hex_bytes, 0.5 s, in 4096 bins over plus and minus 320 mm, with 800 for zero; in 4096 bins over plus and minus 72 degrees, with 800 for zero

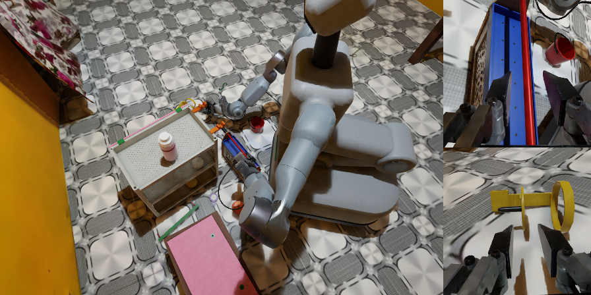R -164 1291 1042, -87 37 31, 38 10 92, 26. L 109 1119 599, -10 61 79, 72 -50 48, 31. Camera 1366, 0 87 50, 100 0 0

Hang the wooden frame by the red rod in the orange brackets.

800800800800800800BC48028078A880380D7FDAC5
